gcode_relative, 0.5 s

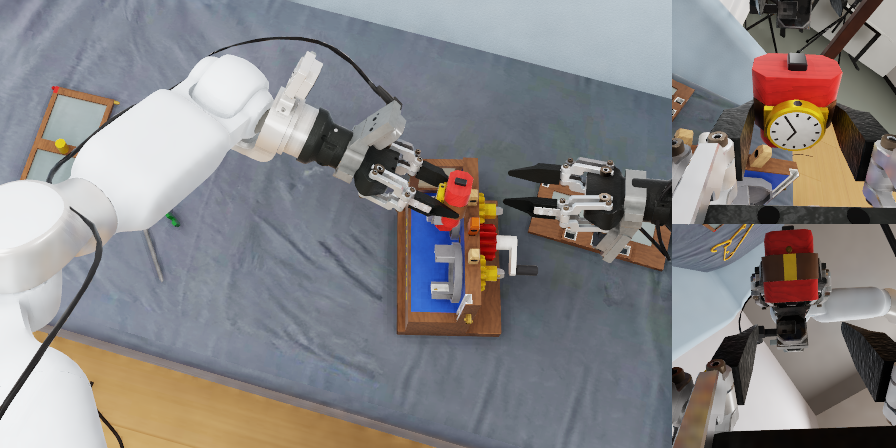R 533 -28 341, -11 98 -16, -85 -1 52, 55. L 513 37 301, -10 -97 -23, -87 -3 50, 47. Camera 85 59 1417, 31 9 -95, 27 -96 0

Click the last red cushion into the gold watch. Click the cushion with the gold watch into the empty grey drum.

T1 G91 G1 X0.0 Y0.0 Z0.0 A0.0 B0.0 C0.0 S55.2
T2 G91 G1 X-21.1 Y29.7 Z-52.8 A0.2 B0.8 C4.4 S35.9
